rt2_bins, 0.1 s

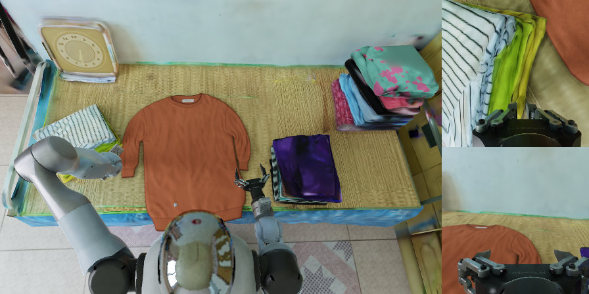R 417 -206 166, 95 16 -27, 17 -99 2, 103. L 496 482 19, 35 46 -81, -48 -65 -58, 16. Camera 0 -9 1318, 40 -7 -91, -3 -100 6

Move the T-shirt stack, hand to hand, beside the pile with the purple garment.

0 128 128 128 128 128 128 0 128 128 128 128 128 128 255
